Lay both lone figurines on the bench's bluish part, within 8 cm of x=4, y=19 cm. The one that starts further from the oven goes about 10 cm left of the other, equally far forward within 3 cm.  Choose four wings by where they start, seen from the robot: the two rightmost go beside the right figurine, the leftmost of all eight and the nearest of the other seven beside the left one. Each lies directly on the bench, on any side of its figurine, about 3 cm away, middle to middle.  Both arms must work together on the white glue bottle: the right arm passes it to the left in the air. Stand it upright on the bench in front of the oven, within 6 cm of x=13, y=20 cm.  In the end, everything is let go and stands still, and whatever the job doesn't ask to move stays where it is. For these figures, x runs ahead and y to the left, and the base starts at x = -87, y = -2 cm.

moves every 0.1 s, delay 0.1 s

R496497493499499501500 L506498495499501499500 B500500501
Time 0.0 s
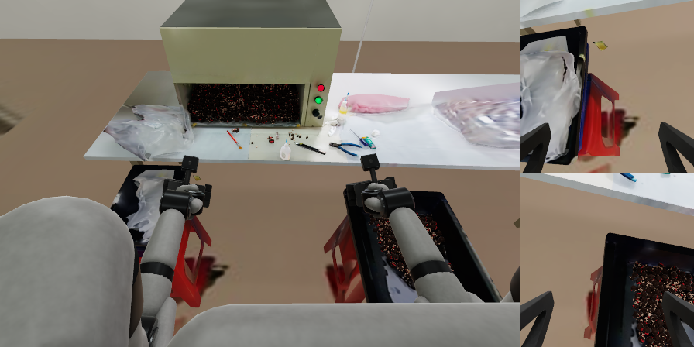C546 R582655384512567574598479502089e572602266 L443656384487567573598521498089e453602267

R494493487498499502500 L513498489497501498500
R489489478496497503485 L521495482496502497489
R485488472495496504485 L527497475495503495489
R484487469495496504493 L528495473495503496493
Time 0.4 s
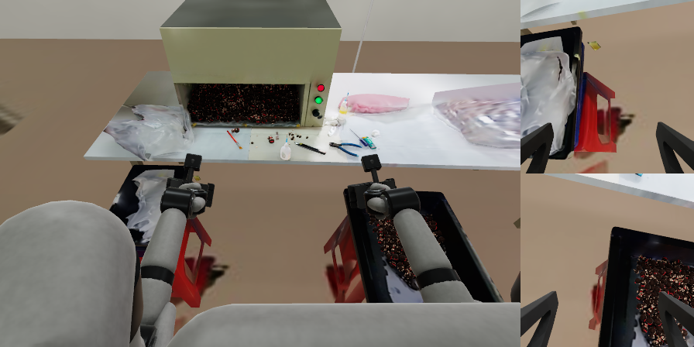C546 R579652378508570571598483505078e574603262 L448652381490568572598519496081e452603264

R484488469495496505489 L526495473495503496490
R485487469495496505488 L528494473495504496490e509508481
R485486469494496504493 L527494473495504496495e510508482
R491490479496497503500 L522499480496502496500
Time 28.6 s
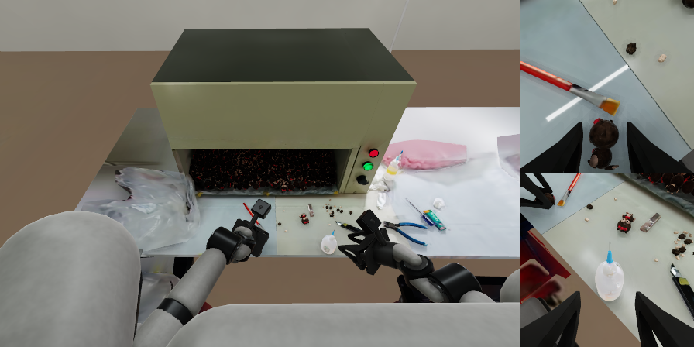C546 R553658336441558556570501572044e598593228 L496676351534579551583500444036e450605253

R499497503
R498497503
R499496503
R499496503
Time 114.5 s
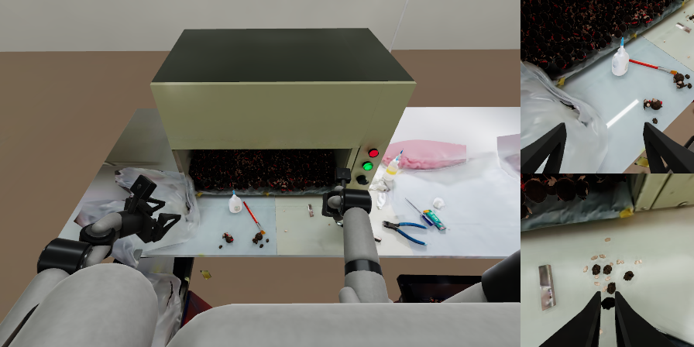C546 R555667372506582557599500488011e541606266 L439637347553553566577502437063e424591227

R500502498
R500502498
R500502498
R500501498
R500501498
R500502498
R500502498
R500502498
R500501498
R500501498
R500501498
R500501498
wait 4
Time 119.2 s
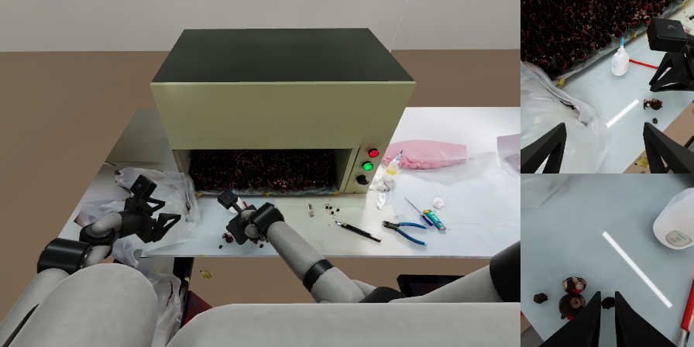C546 R476673355456582536566502575011e541601272 L439637347553553566577502437063e424591227

R500504504
R500504503
R500505504
R501505503
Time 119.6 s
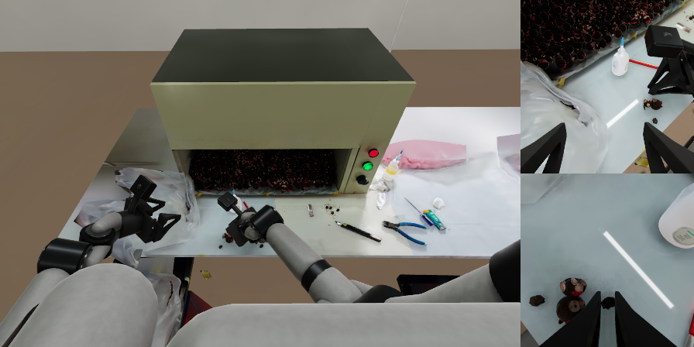C546 R476676355456582536566502575011e540601272 L439637347553553566577502437063e424591227

R501503503
R501501504
R502501504501500499514
R502501504501500499509
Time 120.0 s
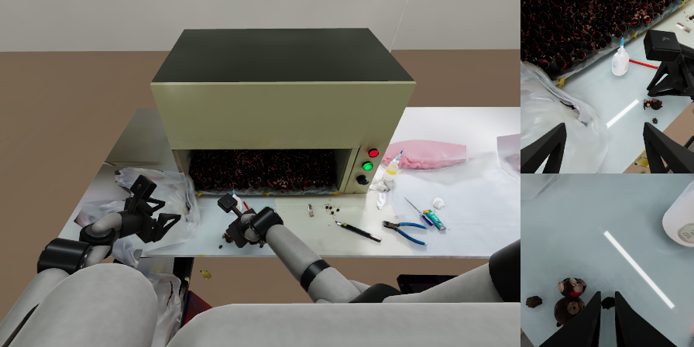C546 R475677355456582536565502576013e540601273 L439637347553553566577502437063e424591227

R502500504501500499505
R501500503
R501499503
R501500503
R501500503
R501500503
R501499503
R501499503
R501499502
R501500502
R501500502
R501500502
R501500502
R501499502
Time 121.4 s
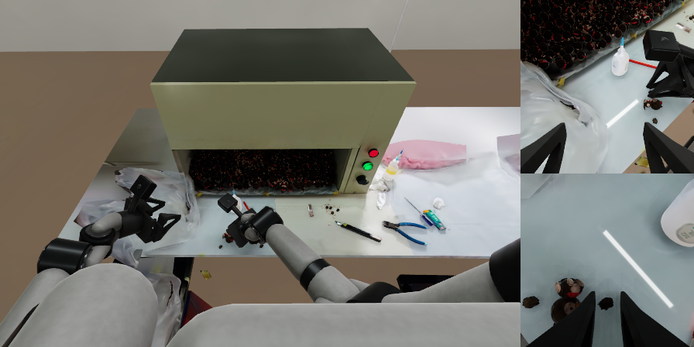C546 R476677355456583536565502576020e540601273 L439637347553553566577502437063e424591227

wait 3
R500496501
R500492501
R502482500
R503474499
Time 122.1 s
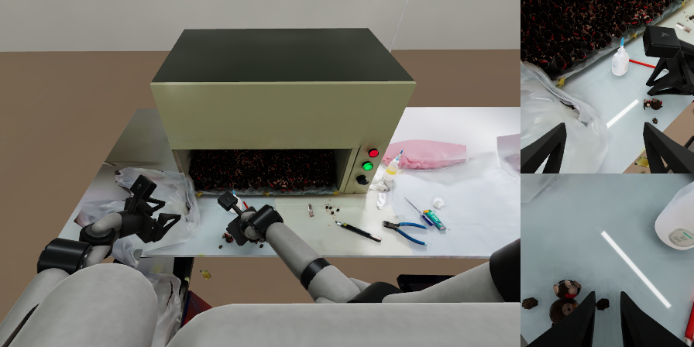C546 R476675356457582537566500575020e541601273 L439637347553553566577502437063e424591227

R511470497
R519471493
R529478492499500500510
R533485490499500500510
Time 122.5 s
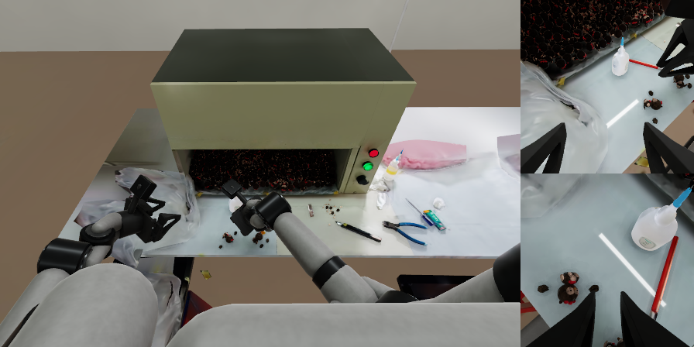C546 R481662357457582538566500575022e547603270 L439637347553553566577502437063e424591227

R531490490498499500506
R531491490498499500508
R532490490499500500508
R535488491499500500505
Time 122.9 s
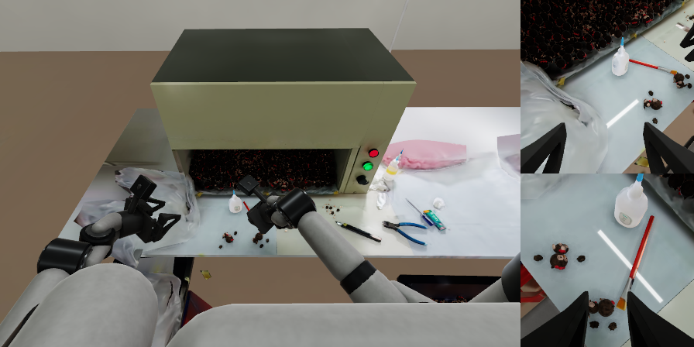C546 R493655354457582538565499576033e558604267 L439637347553553566577502437063e424591227

R534490489498500500509
R534492488498500500509
R530493489498500500505
R520497490
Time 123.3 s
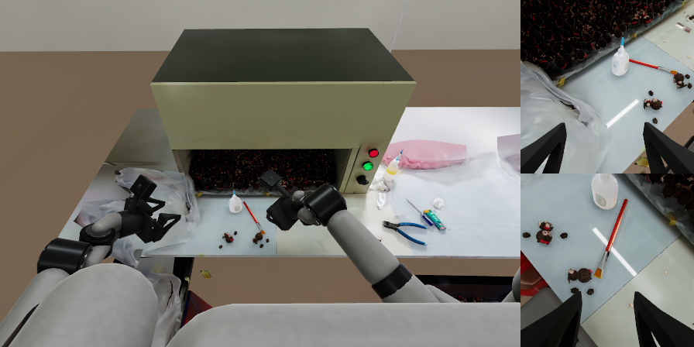C546 R507649353457582539566499575043e569603263 L439637347553553566577502437063e424591227

R516498491498499500508
R514496492498499501508
R515497493498500501505
R511498493
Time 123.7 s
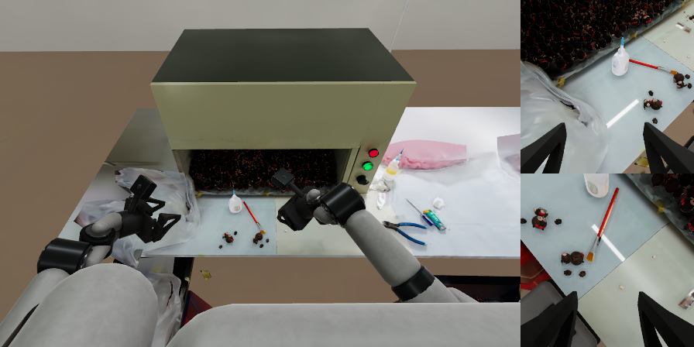C546 R514647352457582538566499576049e575602261 L439637347553553566577502437063e424591227

R507500492
R506500494
R506500494
R506499494
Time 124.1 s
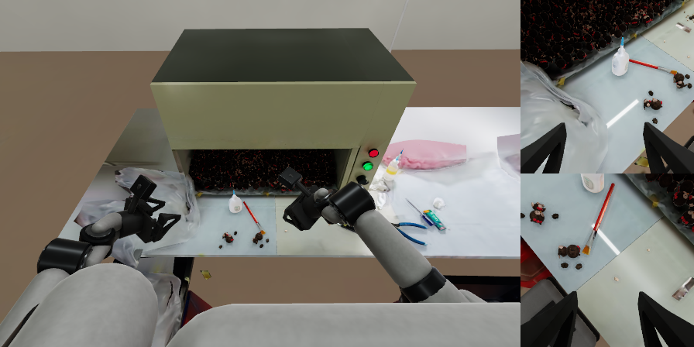C546 R517646351457582538566499575049e577602260 L439637347553553566577502437063e424591227

R506499494
R505500494
R502502494
R499502494
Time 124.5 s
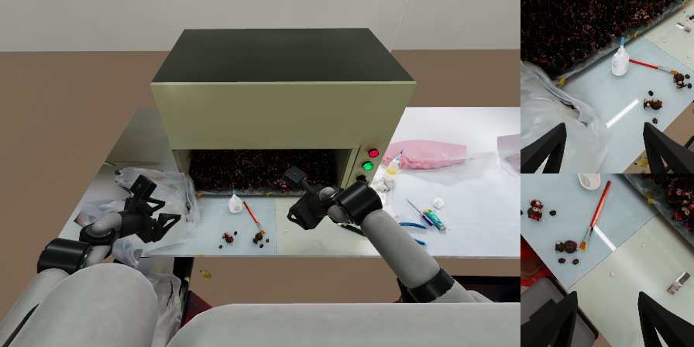C546 R520645350457582538566499575049e579601259 L439637347553553566577502437063e424591227

R499502495
R499502496
R499502496
R499502496
R499502496
R499502496
R500502497
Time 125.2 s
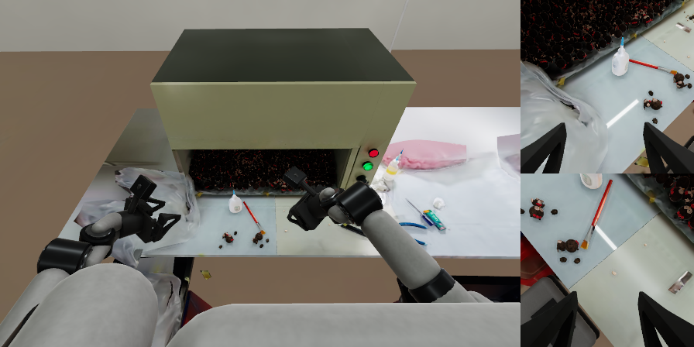C546 R519645350457582537566500576049e579601259 L439637347553553566577502437063e424591227

R500501498
hold
hold
hold
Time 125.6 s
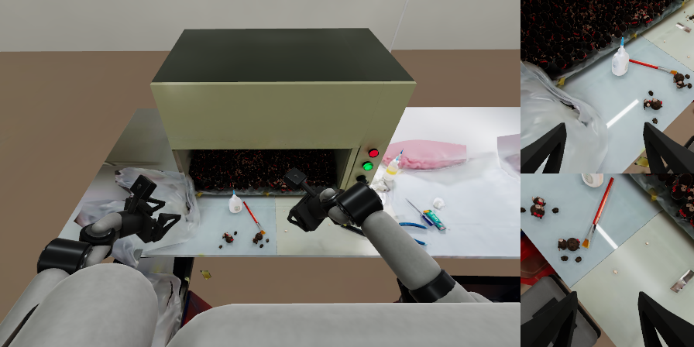C546 R519645349457582537566501576049e579601259 L439637347553553566577502437063e424591227

hold
hold
hold
hold
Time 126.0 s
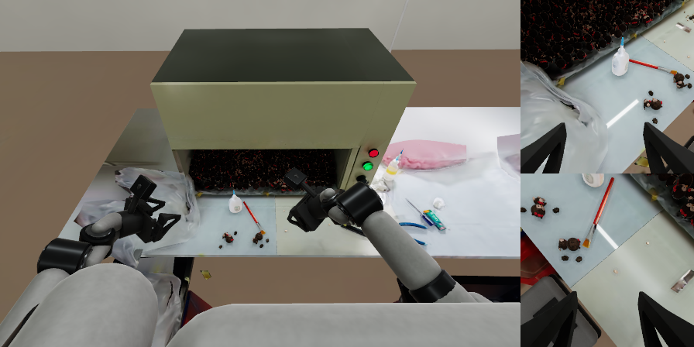C546 R519645349456582537566501576049e579601259 L439637347553553566577502437063e424591227

hold
hold
hold
hold
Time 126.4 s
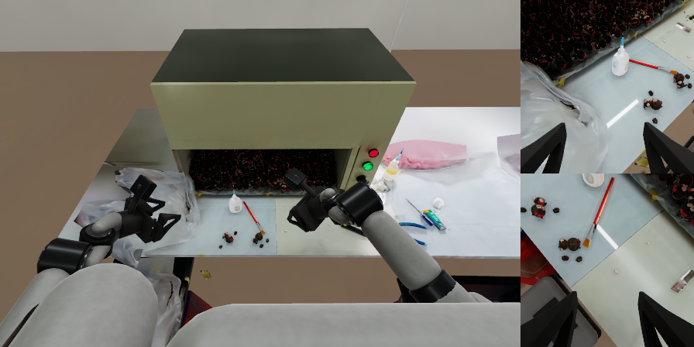C546 R519645349456582537566501576049e579601259 L439637347553553566577502437063e424591227

hold
